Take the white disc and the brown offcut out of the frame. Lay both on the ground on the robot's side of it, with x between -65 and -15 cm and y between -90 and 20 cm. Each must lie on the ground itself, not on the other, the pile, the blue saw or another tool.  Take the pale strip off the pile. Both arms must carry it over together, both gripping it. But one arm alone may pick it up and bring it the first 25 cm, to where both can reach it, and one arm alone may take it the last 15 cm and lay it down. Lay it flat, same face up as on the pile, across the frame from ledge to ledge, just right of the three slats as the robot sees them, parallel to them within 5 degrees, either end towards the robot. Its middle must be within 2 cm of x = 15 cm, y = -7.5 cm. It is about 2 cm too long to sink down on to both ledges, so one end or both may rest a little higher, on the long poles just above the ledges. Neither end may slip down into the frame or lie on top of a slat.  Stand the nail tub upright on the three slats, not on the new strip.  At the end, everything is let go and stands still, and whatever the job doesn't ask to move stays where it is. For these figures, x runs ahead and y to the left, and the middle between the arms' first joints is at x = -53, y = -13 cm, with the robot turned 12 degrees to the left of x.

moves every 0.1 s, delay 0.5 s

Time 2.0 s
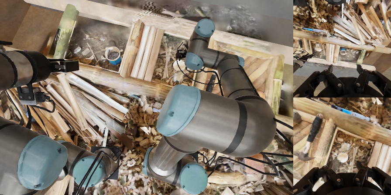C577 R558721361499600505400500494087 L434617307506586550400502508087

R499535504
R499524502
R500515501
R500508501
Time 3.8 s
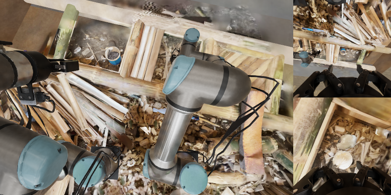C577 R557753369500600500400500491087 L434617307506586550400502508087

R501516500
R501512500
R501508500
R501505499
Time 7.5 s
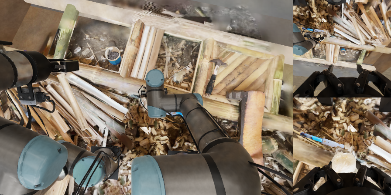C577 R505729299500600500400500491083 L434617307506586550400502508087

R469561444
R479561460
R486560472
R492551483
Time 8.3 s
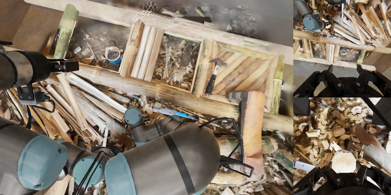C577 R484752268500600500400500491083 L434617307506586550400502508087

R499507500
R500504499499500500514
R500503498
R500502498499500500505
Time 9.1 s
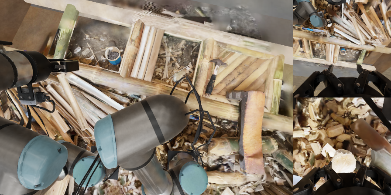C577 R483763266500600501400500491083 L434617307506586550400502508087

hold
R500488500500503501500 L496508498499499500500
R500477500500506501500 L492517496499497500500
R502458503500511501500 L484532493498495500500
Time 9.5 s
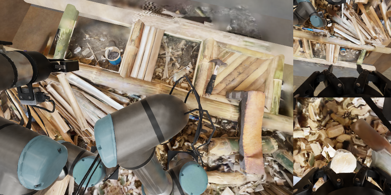C577 R483763265500600500400500491087 L434617307506586550400502508087

R504443505500515500500 L478544491498493500500
R512434514500520500500 L472557488497490499495
R520429522500523500500 L467567486496489499495
R533435536500525500500 L464573484495487499493
R544441549500527500500 L462577483495487499490
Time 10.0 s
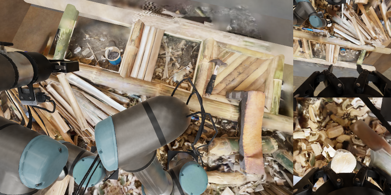C577 R483760265500600500400500494087 L433620307505587549400502507087

R554451561500528500500 L461580482495487499493
R562459570500528500500 L461581482495486500500
R567468576501528500500 L461581482495486500494
R570474579501528500500 L461581482495486500500
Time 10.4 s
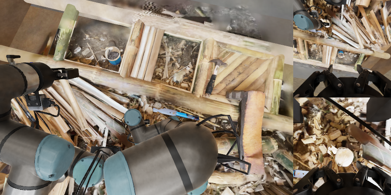C577 R486745269500600499401500511087 L426633304501588547400502499085

R572482581501528500500 L460582482495486500500
R574488582500528500500 L460582481495486499500
R575493583500528500500 L460582481495486499494
R575497584500528500500 L461582481495486499495
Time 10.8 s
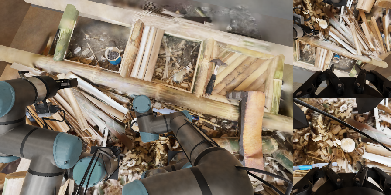C577 R499734284500600499406500533087 L417652300497590543401502488077

R575500584500529500500 L461582481495487499493
R575502584500529500500 L461582481495487499493
R574506583500528500500 L462581481495487499493
R573509581500528500500 L463580481495488500500
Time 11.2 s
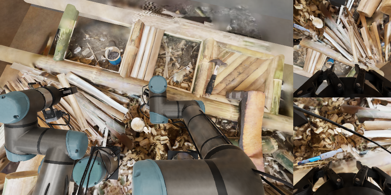C577 R516729304500600500416500554087 L407672296492592539403502476075

R566517574500525500500 L468577483496489500500
R561524568500523500500 L473574485496491500500
R548535553500518500500 L480569489497493500500
R537543541500514500500 L486564492498495500500
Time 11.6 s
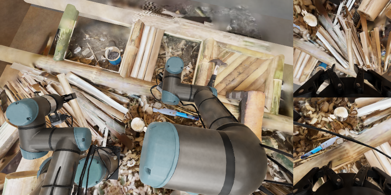C577 R536729326500600500433500575087 L397694292488593534407501464069

R524546527500509500500 L492556494499497500500
R515547517500506500500 L495549496
R508539509500503500500 L498537497
R505531505 L499527497
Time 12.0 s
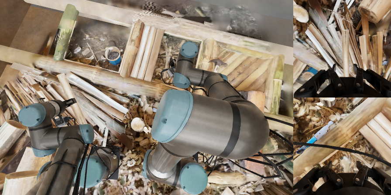C577 R549733341500600500448500585087 L390710289486594530410500457066

R503520502 L499517498
R502513501 L499511499
R501507501 L499506499
R500504501 L500503499
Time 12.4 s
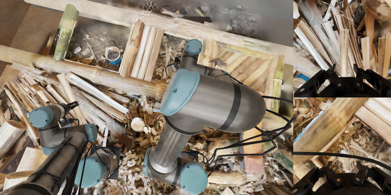C577 R555744347500600500454500589087 L388723288485595529411500455066

R500502501 L500502499
hold
hold
hold
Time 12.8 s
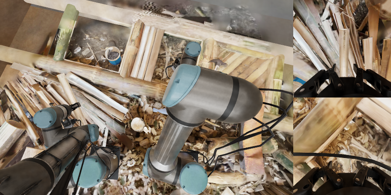C577 R555749348500600500455500589087 L388727287485595529411500455066

R500505500 L500505500
R500509500 L500510500
R501517500 L500517500
R501522501 L500522501
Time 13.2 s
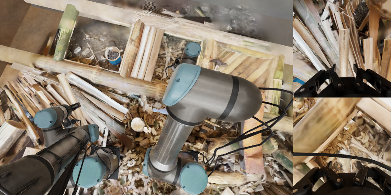C577 R555749348500600500455500589087 L388727287485595529411500455066

R501526501 L500526501
R501528501 L500527501499500500500
R501527500 L500525500
R501526500 L500523500
R501523500 L500519500
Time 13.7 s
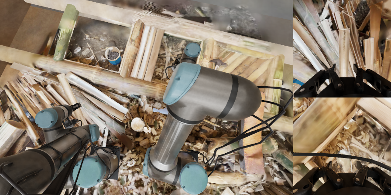C577 R555752348500600500455500589087 L388730287485595529411500455066

R501520500 L500516500
R501516500 L500513500
R500512500 L500510500
R500508500500500500460 L500507500
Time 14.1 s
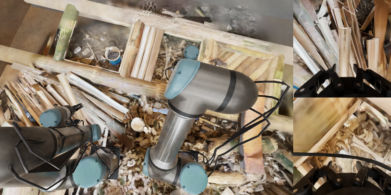C577 R556759348500600500455500589087 L388736288485595528411500455066

R500505499500500500460 L500504500
R500503499500500500460 L500502500500499500460
L500501500500499500460
R500501499500500500460 L500501500500500500460
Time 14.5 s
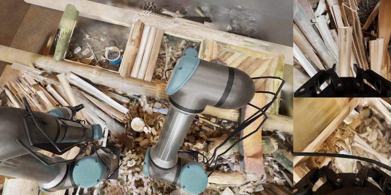C577 R556763349500600500455500589087 L388740288485595528411500455066

R500500499500500500460
R500500499499500500460 L500500500500500500460
R500500499499500500460 L500500500500500500460
L500500500500500500460
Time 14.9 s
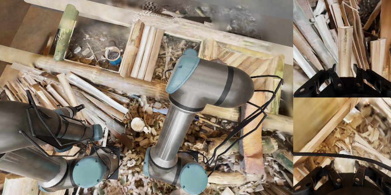C577 R556764349500600500455500589064 L388741288485595528411500455066

L500500500500500500460
R500493500 L500495500
R500487500 L500490500
R500471499 L501481501
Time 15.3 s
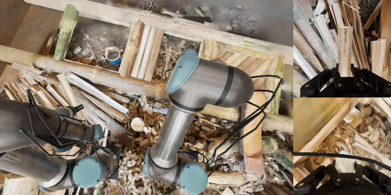C577 R556764349500600500455500589064 L388741288485595528411500455046

R500456500 L503474502500502500490
R498438496 L509471507500505500490
R495425493 L515469511500509500490
R488419482 L526472519500515499490
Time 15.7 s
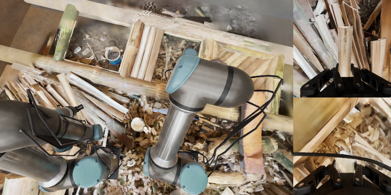C577 R556764348500600499455501589064 L388741287485595528411500455046

R482418471 L534476525500520499490
R473428454 L543481531500525499490
R465439441 L550485535500529500490
R459456427 L553488537499531500490
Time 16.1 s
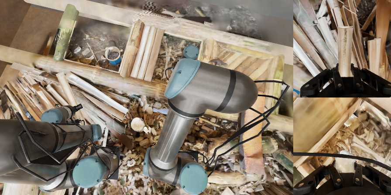C577 R556753348500600499455501589064 L389735288486595528410499457046

R454469417 L555490538499532500490
R452481409 L552491535499530500490
R450489405 L548492532500528500490
R450496403 L538493525500522500490
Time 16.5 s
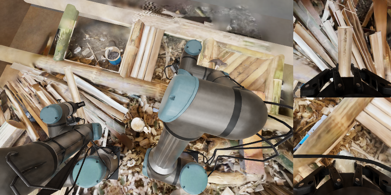C577 R551735340500600499455501589064 L398730294492595530404500473046

R450500402 L529495520500517500490
R451509404 L519496513500511500490
R453517406 L512497509500507500490
R456531412 L507498505500504500490
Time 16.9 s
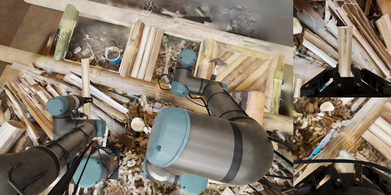C577 R540728320500600499455501589064 L410727303499595530400500498046

R459542416 L504499503
R465554427 L502499502
R470563435 L501499502
R477567451
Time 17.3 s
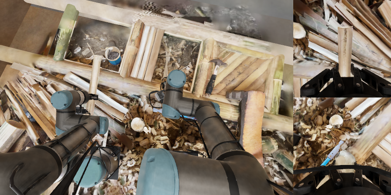C577 R527728297500600499455501589064 L417726307503595530401500511046

R483568463
R489561476
R493554484
R496542491
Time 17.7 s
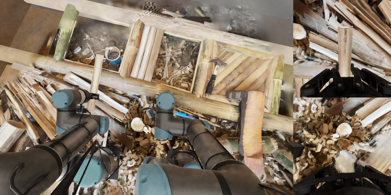C577 R518740278500600499455501589064 L418726307504595529401500513046

R498532495
R498521497
R499512499
R499506500
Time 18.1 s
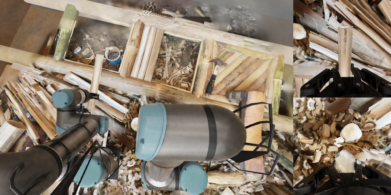C577 R514757270500600499455501589064 L418726308504595530401500513046

R499503500
R499501501501500500524
R499501501501500500524
R499500501501500500524
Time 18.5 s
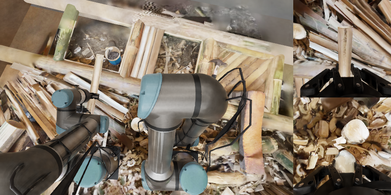C577 R514763269500600499455501589064 L418726308504595530401500513045

R500500501501500500524
R500500500501500500523
R500500500500500500507
hold
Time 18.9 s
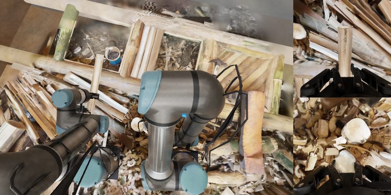C577 R514764269500600499455501589064 L418726308504595529401500513045

hold
hold
R500488501501498500500
R500476502501495500500
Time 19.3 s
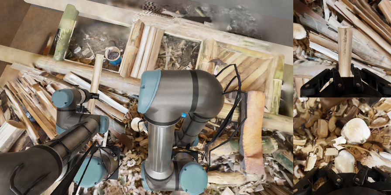C577 R513764269500600500455500589087 L418726308504595530401500513045

R498457505501491500500
R497443508500487500500
R492432520500483500500
R488425530500480500500
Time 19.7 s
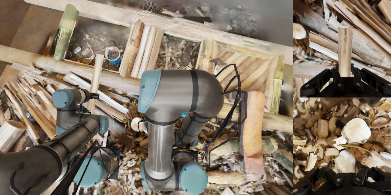C577 R513764268500600499455501589087 L418726308504595530401500513045

R481425546501478500495
R475426558501477500495
R467431567501477500493
R460436573500477500490
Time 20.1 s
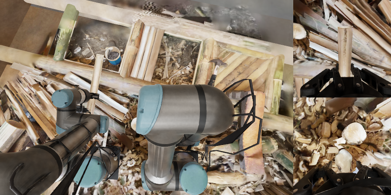C577 R513751271500600499446501584087 L418726308504595530401500513045

R449444574500476500495
R440451573500476500500
R430458571500476500500
R423465569500476500500
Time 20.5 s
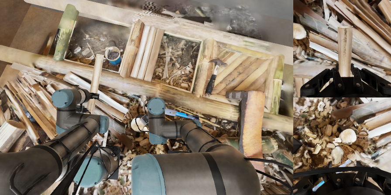C577 R507735284500600500432500573083 L418726308504595530401500513045

R418469567500476500500
R415471566500476500500
R414473565501476500495
R413474565501476500495
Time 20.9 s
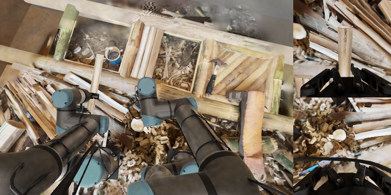C577 R496723300500600500420500560078 L418726308504595530401500513045

R413476563501477500494
R412477562500477500490
R413483557500480500500
R414488552500483500500
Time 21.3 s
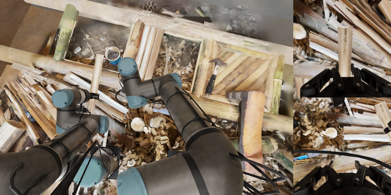C577 R477715317500600500410500543079 L418726308504595530401500513045

R417496543500487500500
R420503536500491500500
R428508527500494500500
R435511521500497500500
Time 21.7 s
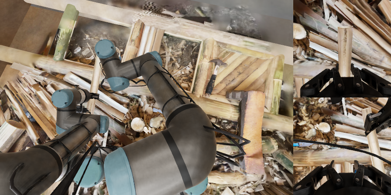C577 R457709332500600501403500525073 L418726308504595530401500513045

R450511515
R462509511
R475507507
R485505504
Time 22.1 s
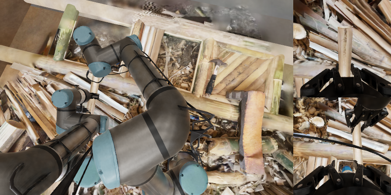C577 R437708343500600501401500515069 L418726308504595530401500513045

R491504502
R495503501
R498503501
R499503500
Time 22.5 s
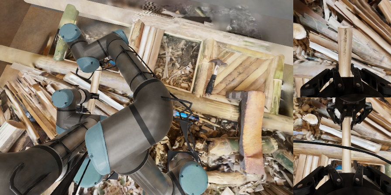C577 R426710346500600501401500514069 L418726308504595530401500513045

R499503500
R499503500
R499502500
R500502500
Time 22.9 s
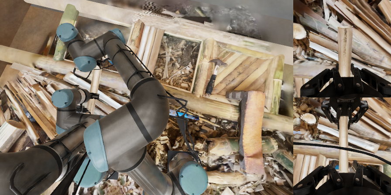C577 R424710347500600501401500514069 L418726308504595530401500513045

R500502500
R500502500
R500502500
R500502500
R500502500
R500502500
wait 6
R500504500
R499509500
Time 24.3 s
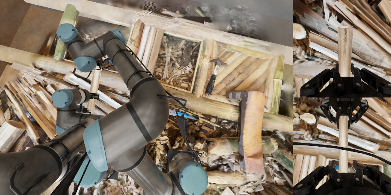C577 R423711347500600501401500514069 L418726308504595530401500513045

R499517500
R499523500
R499528500
R499531500
R499529500
R500526499
R500520499
R500514499
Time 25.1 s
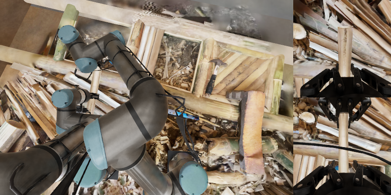C577 R423715347500600501401500514069 L418726308504595530401500513045

R500509500499500500460
R500505500499500500460
R500503500499500500460
hold
